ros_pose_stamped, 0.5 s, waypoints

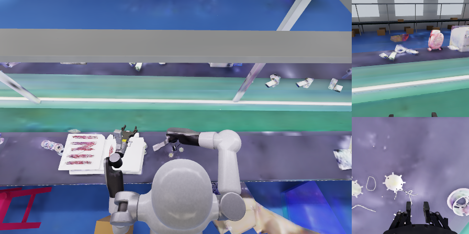R 379 19 42, 1 0 -100, 94 33 1, 23. L 467 321 228, 95 -13 -28, -13 -99 0, 69. Camera 54 23 1224, 45 -2 -89, 0 -100 2
right_pose: {position: {x: 0.3794, y: 0.0191, z: 0.0421}, orientation: {x: 0.580, y: 0.815, z: 0.003, w: 0.005}}
right_gripper: {position: 0.0232}
left_pose: {position: {x: 0.4669, y: 0.3205, z: 0.2279}, orientation: {x: 0.799, y: -0.054, z: 0.597, w: 0.039}}
left_gripper: {position: 0.0694}

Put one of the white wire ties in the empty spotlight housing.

right_pose: {position: {x: 0.3652, y: 0.0160, z: 0.0377}, orientation: {x: 0.561, y: 0.828, z: 0.004, w: 0.002}}
right_gripper: {position: 0.0229}
